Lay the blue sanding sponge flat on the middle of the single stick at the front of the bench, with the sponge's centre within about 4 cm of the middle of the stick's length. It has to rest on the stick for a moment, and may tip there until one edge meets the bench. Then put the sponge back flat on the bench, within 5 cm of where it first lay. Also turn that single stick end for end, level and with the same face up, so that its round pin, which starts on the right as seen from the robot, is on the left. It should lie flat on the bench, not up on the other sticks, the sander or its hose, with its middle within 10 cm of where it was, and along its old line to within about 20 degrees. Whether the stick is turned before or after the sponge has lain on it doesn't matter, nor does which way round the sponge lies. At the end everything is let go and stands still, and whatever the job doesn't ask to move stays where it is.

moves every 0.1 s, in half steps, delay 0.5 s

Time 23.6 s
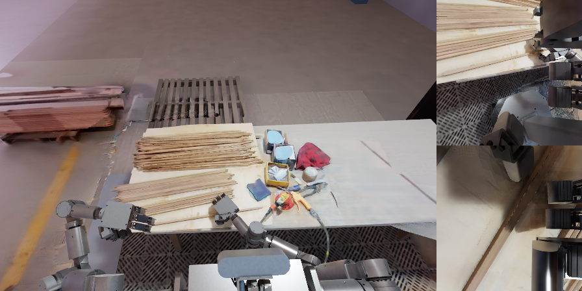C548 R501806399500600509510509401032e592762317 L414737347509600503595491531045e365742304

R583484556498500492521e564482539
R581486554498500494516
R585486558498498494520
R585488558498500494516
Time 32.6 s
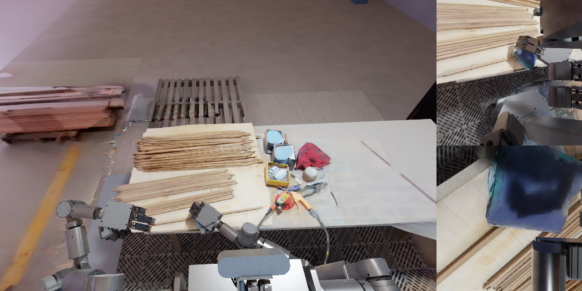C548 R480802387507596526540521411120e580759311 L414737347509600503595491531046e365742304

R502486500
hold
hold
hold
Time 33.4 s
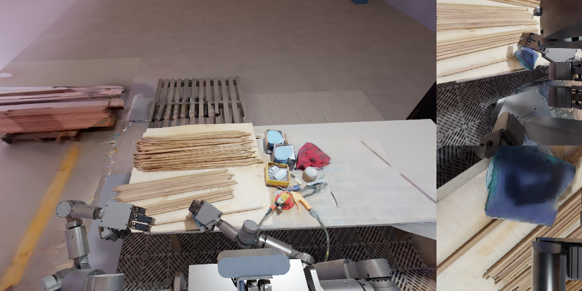C548 R481795387508596526540521411121e584759316 L414737347509600503595491531046e365742304

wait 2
R500508500
R500516502500498500500
R500516502
R502516500
R500516500
R498516500
R498516500
R500516500
R500508498
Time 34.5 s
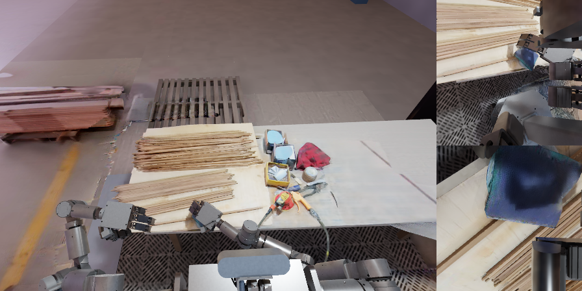C548 R481798388508596527541521411122e583759315 L414737347509600503595491531046e365742304

hold
hold
hold
R500500500500498500470
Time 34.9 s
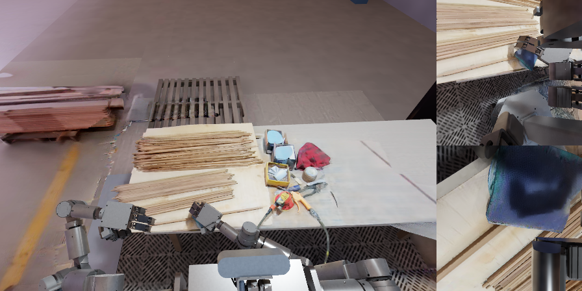C548 R481802388508596527541521411122e581759312 L414737347509600503595491531046e365742304

R500500500500498500470
R500500500500500500491
R500500500500500500491
R500500500500500500491
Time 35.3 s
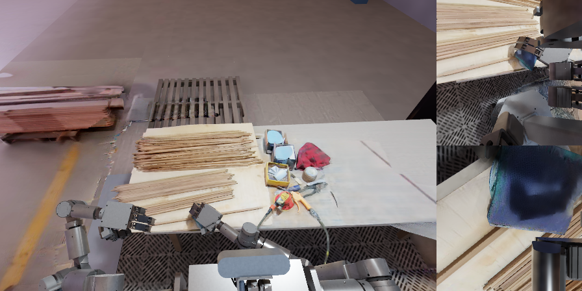C548 R481803387508596527541521411122e580759311 L414737347509600503595491531046e365742304

hold
hold
hold
hold
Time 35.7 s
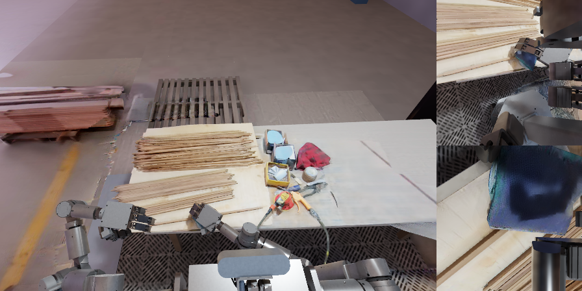C548 R481803387508596527542521412112e581760312 L414737347509600503595491531046e365742304

R500482500
R500466500
R500466502
R502472500
R502484500
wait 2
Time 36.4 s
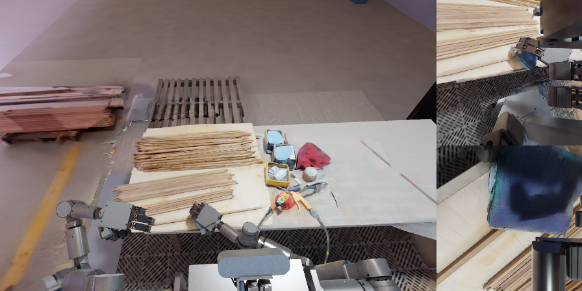C548 R481800387508596526542521411112e582759313 L414737347509600503595491531046e365742304

hold
R523496513498502500490
R547492528498504500490
R570488544496508500490
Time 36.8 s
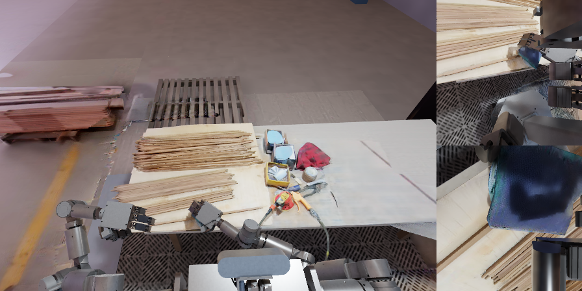C548 R481795387507596526541521411112e585759318 L414737347509600503595491531046e365742304

R586486550494510500490
R591486555494510500490
R593486557494510500490
R593490557494510500490
R591494555494510500490e563490523
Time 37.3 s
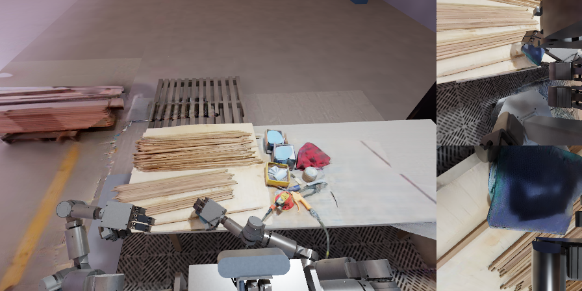C548 R488794391508597525539520410113e591759322 L414737347509600503595491531046e365742304

R589498555494510500490e559488519
R587500553494510500490
R589504553494510498490
R587510553494510500490
